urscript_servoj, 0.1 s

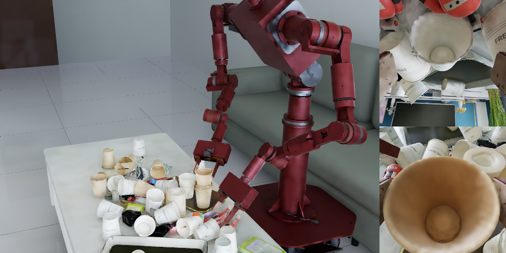R joints -50 106 47 -56 -22 10 12, 336 143 154, 58 62 -53, 71 -70 -3, 72. L joints 39 61 -15 -80 28 53 76, 357 368 93, 64 8 -76, -17 99 -4, 74. Camera 964 1673 955, -33 -88 -34, -94 35 0
servoj([-0.8699, 1.8577, 0.8251, -0.9860, -0.3839, 0.1826, 0.2069]) # right
rq_move(8) # right
servoj([0.6825, 1.0623, -0.2675, -1.3995, 0.4898, 0.9329, 1.3247]) # left
rq_move(1) # left

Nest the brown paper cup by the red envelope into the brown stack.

servoj([-0.8730, 1.8680, 0.8489, -0.9511, -0.4065, 0.1470, 0.2072]) # right
rq_move(13) # right
servoj([0.6890, 1.0506, -0.2704, -1.3981, 0.5028, 0.9133, 1.3095]) # left
rq_move(0) # left
